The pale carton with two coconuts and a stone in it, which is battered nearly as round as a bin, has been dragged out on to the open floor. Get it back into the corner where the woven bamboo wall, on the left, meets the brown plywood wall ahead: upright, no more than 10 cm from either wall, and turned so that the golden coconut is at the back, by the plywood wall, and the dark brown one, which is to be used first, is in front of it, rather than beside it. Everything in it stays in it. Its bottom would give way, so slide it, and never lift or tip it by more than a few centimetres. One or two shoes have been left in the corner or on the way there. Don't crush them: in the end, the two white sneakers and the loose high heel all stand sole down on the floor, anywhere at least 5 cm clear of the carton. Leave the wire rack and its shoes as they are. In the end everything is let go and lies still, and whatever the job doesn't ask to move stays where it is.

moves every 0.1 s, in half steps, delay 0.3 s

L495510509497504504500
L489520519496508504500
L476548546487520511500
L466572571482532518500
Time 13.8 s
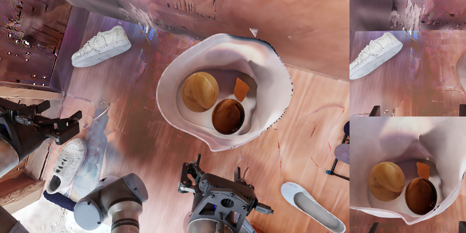C597 R511622224514588545595500469087 L416623255515588545595499470088

L450600598474544524500
L440620619469552528500
L433634631467558532500
L431644639465560533500
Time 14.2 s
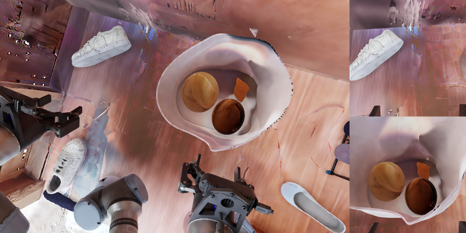C597 R511622224514588545595500469087 L414628260515590540593501464088

L428648643463562534500
L428650643462564537500
L427650645462564537500
L427650645462564537500
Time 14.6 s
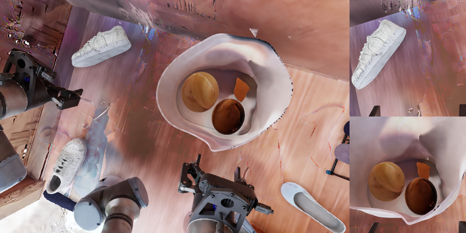C597 R511622224514588545595500469087 L406643275510596525582506443088

L427650645461564535500
L426652644463564534500
L432644629466558530500
L439636615469552528500
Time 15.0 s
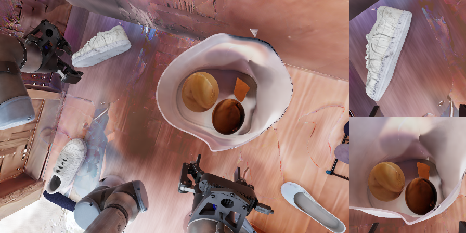C597 R511622224514588545595500469087 L397661292500600508563506423088

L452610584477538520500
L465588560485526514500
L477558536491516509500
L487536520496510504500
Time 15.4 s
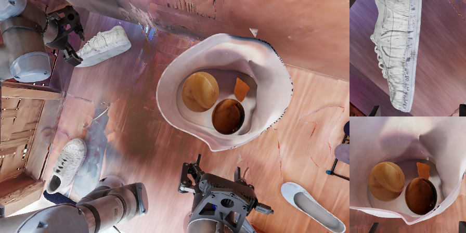C597 R511622224514588545595500469087 L389678307487599495542501409088

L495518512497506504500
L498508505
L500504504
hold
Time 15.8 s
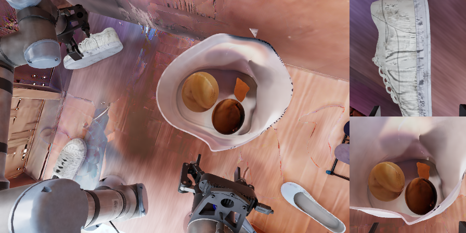C597 R511622224514588545595500469087 L385686312482598491535498406088

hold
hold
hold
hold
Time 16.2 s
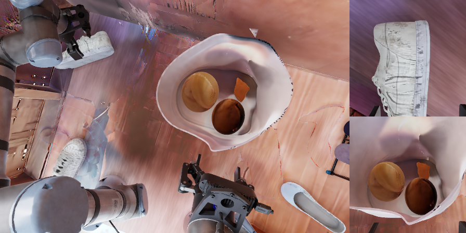C597 R511622224514588545595500469087 L385687313481598491533498406088

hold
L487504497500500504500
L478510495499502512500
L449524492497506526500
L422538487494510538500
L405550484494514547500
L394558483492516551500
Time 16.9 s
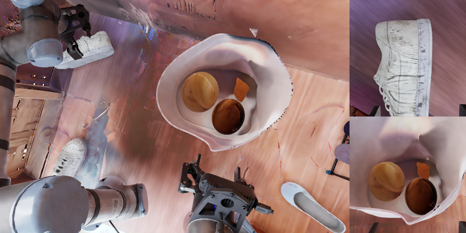C597 R511622224514588545595500469087 L384687313479597491533499406088

L403566484494512543500
L414570484494510532500
L431572487496506520500
L443570488497502513500
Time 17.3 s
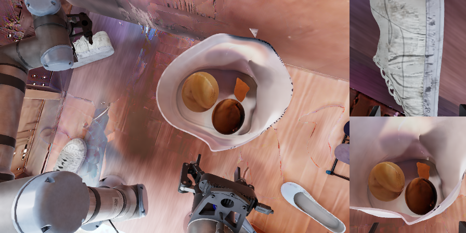C597 R511622224514588545595500469087 L374693312462592491528502404088

L454566489498502505500
L462560490
L471550490
L476540492
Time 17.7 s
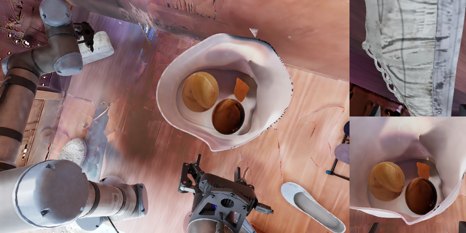C597 R511622224514588545595500469087 L365701311452587491525503403088

L484528495
L491518495
L494502496500498500490
L496490496500498500490
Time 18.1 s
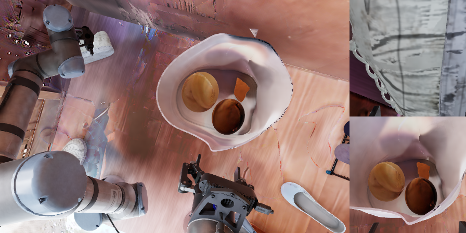C597 R511622224514588545595500469087 L361707310451587491524503403088

L498486496500498500480
L498484496500498500480
L497482499500500500477
L497484499500500500480
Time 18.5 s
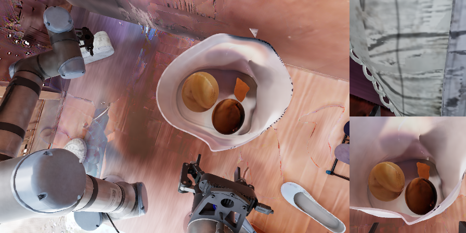C597 R511622224514588545595500469087 L360708310451587490524503403084

L497488499500500500477
L497490499500500500479
L497490499500500500460
L497492499500500500460
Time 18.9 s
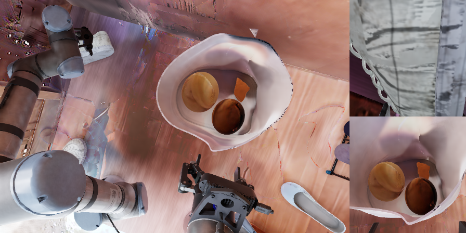C597 R511622224514588545595500469087 L360707310451587490525503403069

L504482498501500502460
L512472496
L517464494
L521458494
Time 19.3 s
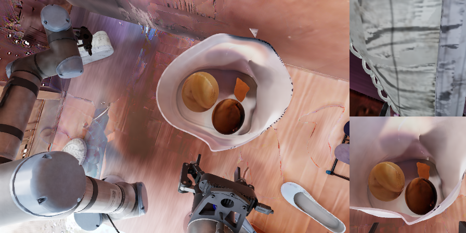C597 R511622224514588545595500469087 L360706309451587490524503403069

L518468496
L514478497
L508488498
L506494499
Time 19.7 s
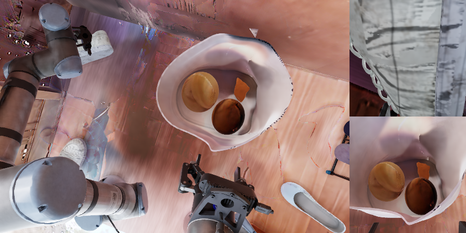C597 R511622224514588545595500469087 L361702309451586490524503403069

L504498500
hold
hold
hold
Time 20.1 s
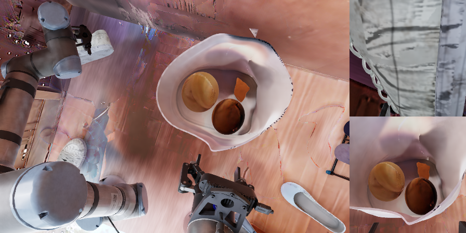C597 R511622224514588545595500469087 L363700308451586490524503403068

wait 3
L497492499
L497482499
L506460486500492504490
L515442472502484508490
L537430439503464519490
L556424410503446530490
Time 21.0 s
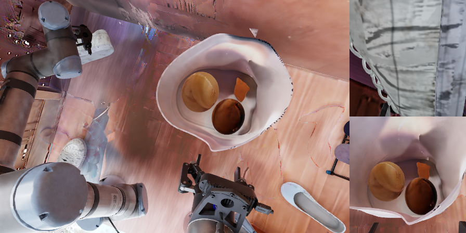C597 R511622224514588545595500469087 L363699308451586490524503403068

L575428380504430540490
L588430358504416549490
L596438343505408555490
L602442336504404558490
